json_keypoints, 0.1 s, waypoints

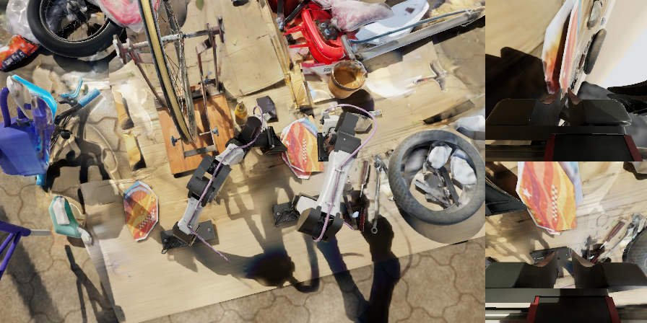R 164 -339 172, 19 -4 -98, -18 -98 0, 30. L 254 -227 44, -9 -90 -44, 0 -44 90, 14. Camera 18 7 1258, 18 -5 -98, -22 -97 0
{"right": {"points": [141.2, -334.5, 289.2, 168.6, -314.6, 171.4, 160.0, -363.3, 171.6]}, "left": {"points": [265.5, -119.2, 96.2, 254.2, -234.1, 59.2, 254.2, -219.3, 28.7]}}

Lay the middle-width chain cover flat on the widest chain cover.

{"right": {"points": [145.0, -334.5, 286.9, 171.7, -314.5, 169.0, 162.8, -363.3, 169.2]}, "left": {"points": [259.6, -120.5, 81.8, 251.8, -233.9, 39.6, 252.1, -217.1, 9.0]}}
